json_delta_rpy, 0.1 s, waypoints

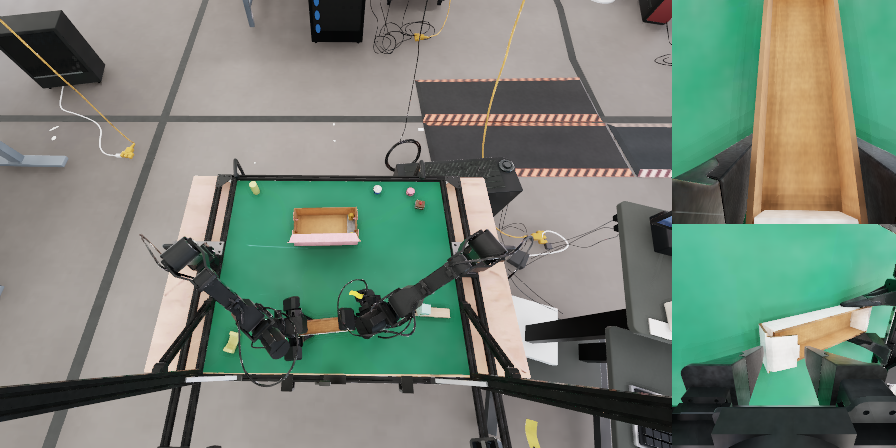R -203 -46 39, -6 56 -82, -7 82 57, 41. L -216 90 11, 8 -70 -71, -99 -10 -1, 45. Camera -302 -5 1027, 41 1 -91, 1 -100 -1

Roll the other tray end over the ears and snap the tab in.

{"right": {"position": {"x": 0.0, "y": 0.9, "z": -0.7}, "rotation": {"roll": -7.5, "pitch": -0.4, "yaw": 0.1}, "grip": 0.37}, "left": {"position": {"x": 0.5, "y": -0.4, "z": 0.6}, "rotation": {"roll": -0.2, "pitch": -0.4, "yaw": -0.1}, "grip": 0.50}}
